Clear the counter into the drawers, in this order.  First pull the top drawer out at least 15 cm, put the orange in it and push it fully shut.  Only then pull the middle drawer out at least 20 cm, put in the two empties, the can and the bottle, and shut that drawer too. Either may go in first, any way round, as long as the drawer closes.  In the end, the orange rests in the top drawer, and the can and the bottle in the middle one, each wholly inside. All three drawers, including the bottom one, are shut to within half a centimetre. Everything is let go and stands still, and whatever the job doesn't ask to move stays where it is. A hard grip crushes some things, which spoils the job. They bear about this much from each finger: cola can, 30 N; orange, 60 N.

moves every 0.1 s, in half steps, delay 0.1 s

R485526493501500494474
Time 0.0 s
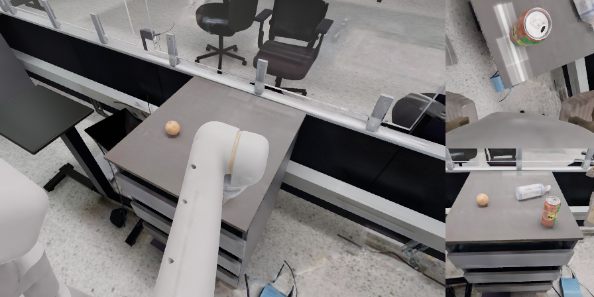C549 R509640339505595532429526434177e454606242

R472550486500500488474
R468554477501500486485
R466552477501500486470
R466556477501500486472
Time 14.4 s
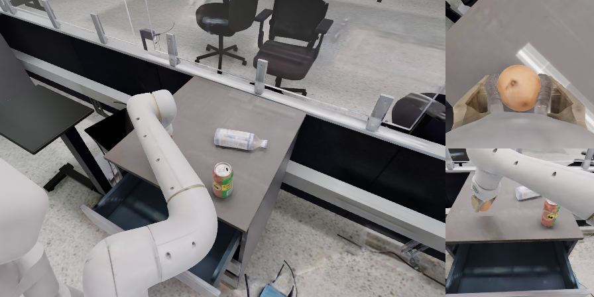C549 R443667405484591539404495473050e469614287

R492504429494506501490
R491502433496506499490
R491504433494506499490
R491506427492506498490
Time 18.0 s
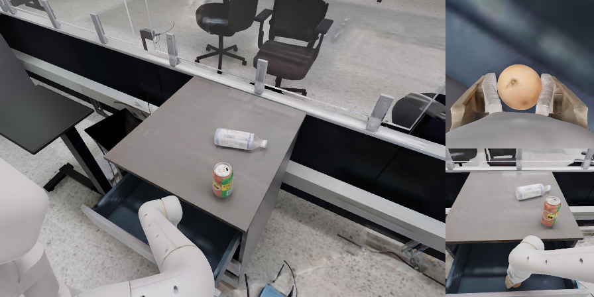C549 R445737343485599508401485497081e467612265

R500504498500500500507
R501460496
R504416493
R506434501
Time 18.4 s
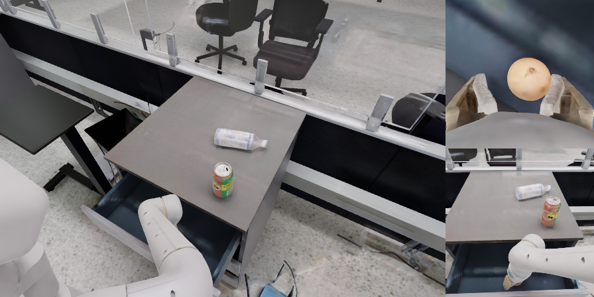C549 R445729343484599507401484496084e465611263

R504478503
hold
hold
R506460483500504498500
R511420466502506498500
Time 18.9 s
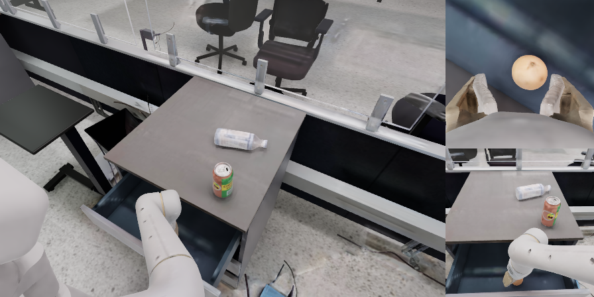C549 R445724341485599507401485497084e459608255

R512406449503506495500
R509416435502504490500
R500444429501500486500
R496470428497498483500
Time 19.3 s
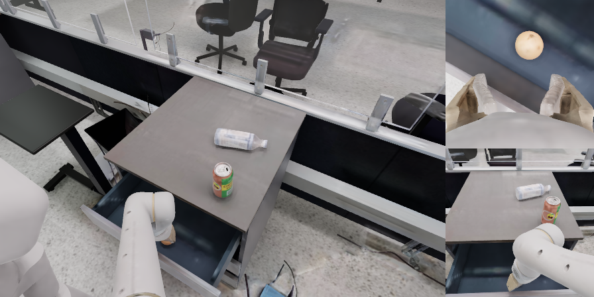C549 R446708328491599508400491498084e441605238

R492484429495496485500
R492498429495496487500
R493510427493496486500
R492514431493496486500
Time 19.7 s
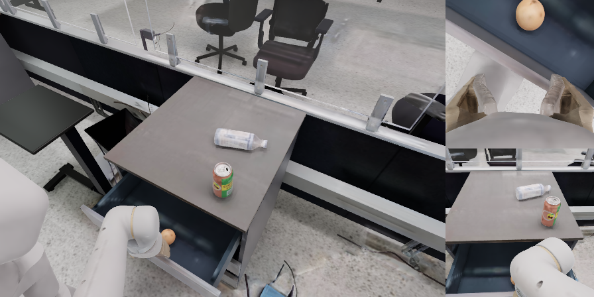C549 R444708313500600503400500494084e427604229

R495534446494496491500
R501554457493494494500
R502544472495494497500
R510522502
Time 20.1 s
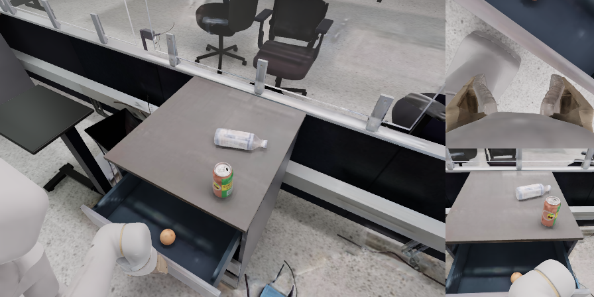C549 R444716307504600499400504491084e424604228

R517512526
R525510548504500499500
R533508566509498496500
R530506561509498496500
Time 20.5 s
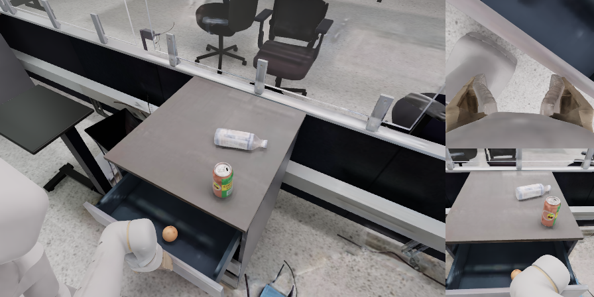C549 R449717314507600502401507492084e431604232

R527506559509498498500
R532506562511500496500
R535506568513498495500
R533506566511498496500
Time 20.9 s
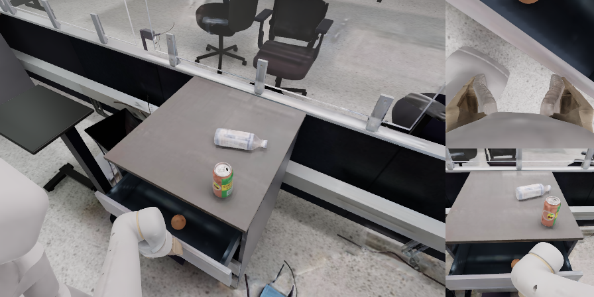C549 R456718326510599509401511492084e441604239

R531506568511498496500
R530506563509498496500
R518504542507498497500
R513504535506500499500
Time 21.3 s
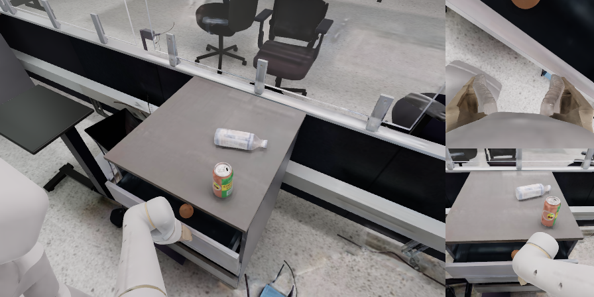C549 R461718337513598516401515492084e449605245

R516504532505500497500
R517502534505498497500
R513502527
R510502522504500499500
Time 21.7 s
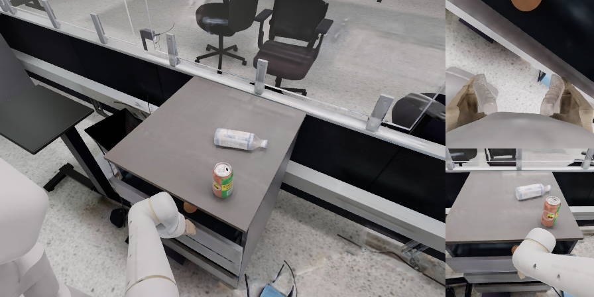C549 R465719343515597518402517493084e453606249

R508502520
R505502515
R505502513502500498500
R505502513
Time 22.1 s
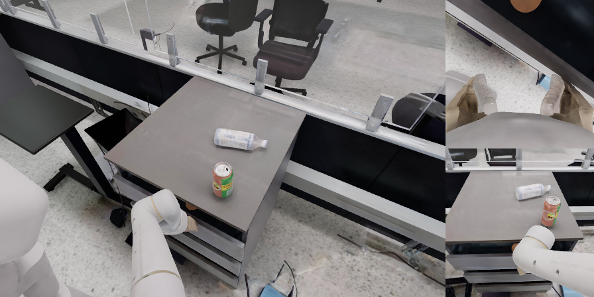C549 R466719345516597520402518494084e455606251

R505502513
R505502513502498500500
R504502511
R503500507
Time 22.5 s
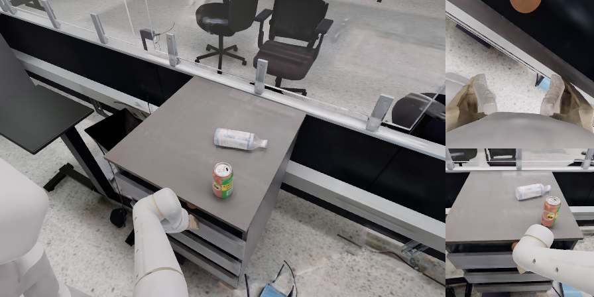C549 R467719347516597520402518493084e456607252

R501500504
R499500504
R499500504
R499500504
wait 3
R490512480502486492500
R480524457501474484500
R484538448498470479500
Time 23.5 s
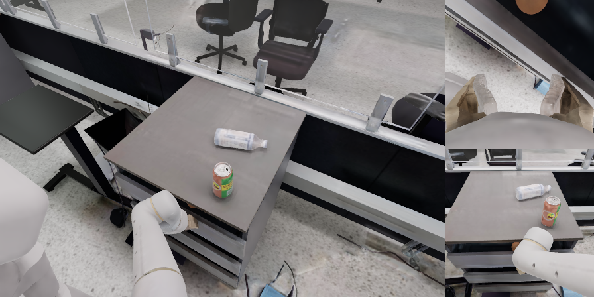C549 R464723343520595524405525481084e454606251

R492546458498468481500
R498560469497468485500
R501568476499466485500
R502576482497466487500
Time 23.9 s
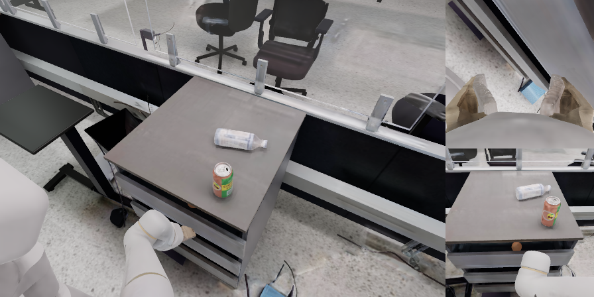C549 R464735339524592530416536460084e454606252

R505576485494468489500
R502552490495480493500
R504554493497480493500
R509566498498474491500
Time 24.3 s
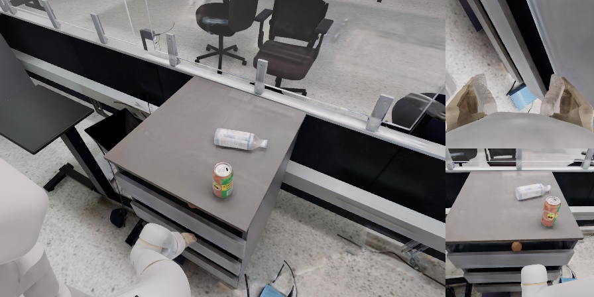C549 R466746339525591534427541445084e461609261

R504558491495480493500
R507558495497480493500
R511566504500476490500
R511564498498482491500
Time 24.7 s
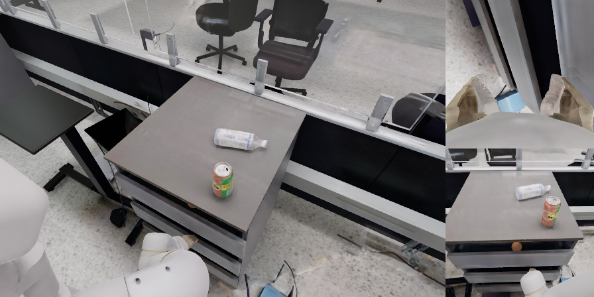C549 R468757340525589539440546434084e470615273

R511564504500482490500
R520566514503480486500
R514570509502484490500
R517566516502488490500
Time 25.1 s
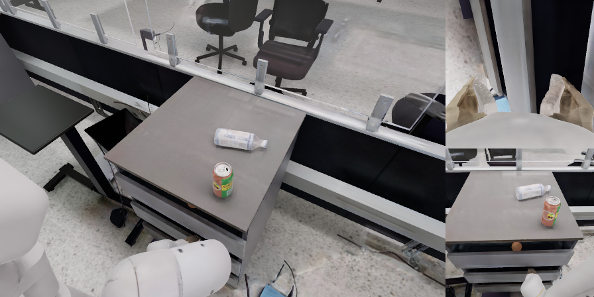C549 R471768345527584546454554429084e482626286

R521564525504488489500
R516556522504490493500
R513546515
R515536517
